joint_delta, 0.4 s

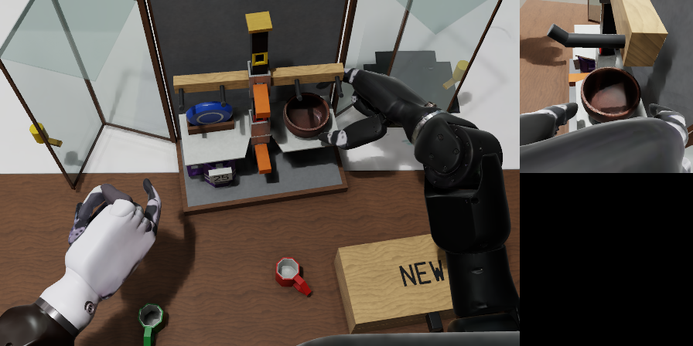R joints -49 -6 -2 17 -47 12 49, 565 -27 137, 2 86 -51, 100 3 8, 68, tips -27 78 166, -27 164 170, -36 102 114, -47 103 106, -63 105 95. L joints -25 61 -46 -38 106 4 -21, 420 234 174, 85 35 -39, 40 -92 5, 69, tips 14 93 156, 12 178 152, 27 113 100, 43 111 100, 65 111 101. Camera 97 54 858, 46 0 -89, 1 -100 0

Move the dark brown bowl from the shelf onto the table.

R494531480519474486497506t500500500i500499500 L500500500500500500500505t500501500i500499500
